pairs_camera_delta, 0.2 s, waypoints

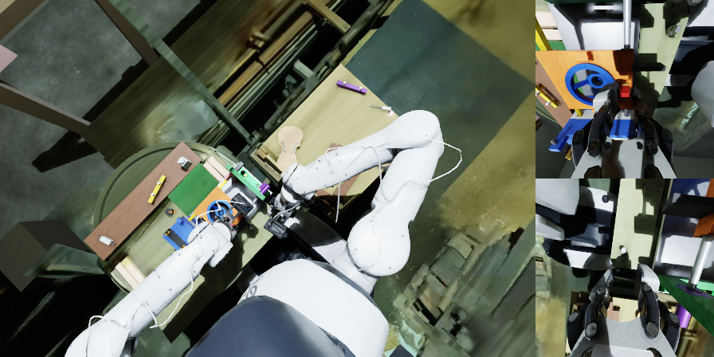R 35 136 989, -28 54 79, -83 -54 8, 39. L -129 162 938, 9 -3 100, 74 67 -4, 17. Camera 1132, 0 -10 -99

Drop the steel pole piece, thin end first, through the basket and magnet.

R: position x=+0 y=+0 z=+0 rotation rx=-0.1 ry=+0.0 rz=+0.0 grip=-1 | L: position x=+0 y=+0 z=+0 rotation rx=-0.1 ry=-0.1 rz=+0.1 grip=-17
